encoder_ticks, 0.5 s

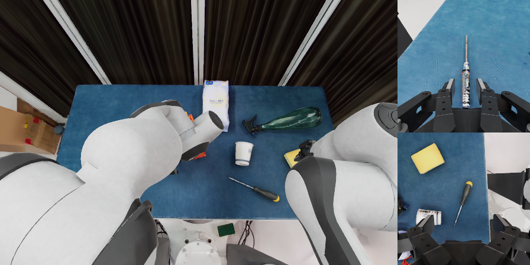R joints -1 -40 1 -156 0 114 46, 322 -253 293, -3 -1 -100, -100 2 3, 85. L joints -30 20 5 -133 27 116 156, 370 181 64, -30 61 -74, 90 43 -1, 32. Camera 183 15 879, 38 3 -92, 8 -100 0
2033,1589,2062,276,2049,3345,2569,85,1711,2279,2103,533,2351,3364,3819,32

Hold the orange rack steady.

2033,1593,2062,276,2049,3346,2569,85,1715,2310,2111,519,2365,3413,3811,32
